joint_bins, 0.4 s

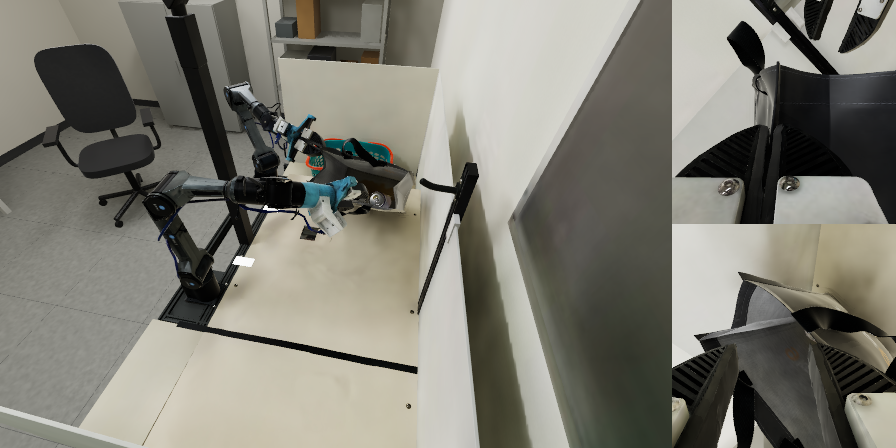R joints 4 87 -83 51 49 58, 427 -110 310, 61 63 -48, -66 6 -75, 47. L joints -41 50 -32 -33 -14 79, 282 96 328, 84 -54 0, -37 -59 -72, 1. Camera 500 -743 839, -14 70 -70, 98 20 0

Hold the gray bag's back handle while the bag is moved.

130 127 116 142 121 73 127 121 136 117 76 104 153 0
